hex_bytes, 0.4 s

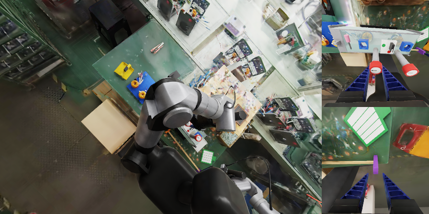R 494 938 -414, -16 98 -14, 62 -1 -78, 44. L 274 718 -22, -12 99 -12, 70 0 -72, 36. Camera 1058, 15 98 10, 99 -16 0

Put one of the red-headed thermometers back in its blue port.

8018087D180080080091B800800800800800800CD8
